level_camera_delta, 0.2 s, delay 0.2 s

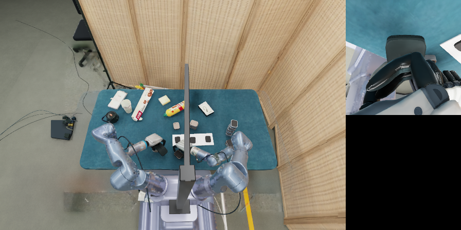R 31 1236 437, -46 76 -47, -71 0 70, 58, tips -25 91 117, -40 139 132, -35 80 77, -48 80 63, -63 77 56. L -99 1186 462, 41 81 -42, 71 0 70, 46, tips 14 95 112, 33 135 133, 34 76 83, 44 79 65, 61 78 58. Camera 1266, -1 85 53, 100 1 0

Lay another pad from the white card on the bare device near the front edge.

R500496501500500500507 L500500500500500500483t500500501i500500500
